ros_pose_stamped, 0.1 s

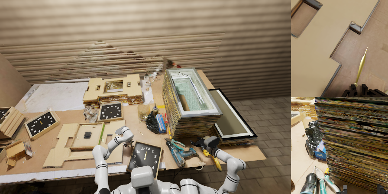R 325 -421 174, 73 30 -62, 38 -92 0, 62. L 394 128 32, 15 8 -99, 51 -86 0, 17. Camera -68 -17 1131, 69 -4 -72, -8 -100 -3
right_pose: {position: {x: 0.3251, y: -0.4212, z: 0.1744}, orientation: {x: -0.883, y: -0.176, z: -0.427, w: 0.083}}
right_gripper: {position: 0.0620}
left_pose: {position: {x: 0.3938, y: 0.1276, z: 0.0322}, orientation: {x: -0.961, y: -0.263, z: -0.083, w: 0.021}}
left_gripper: {position: 0.0170}

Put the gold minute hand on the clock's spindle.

left_pose: {position: {x: 0.3962, y: 0.1319, z: 0.0274}, orientation: {x: -0.960, y: -0.266, z: -0.082, w: 0.023}}
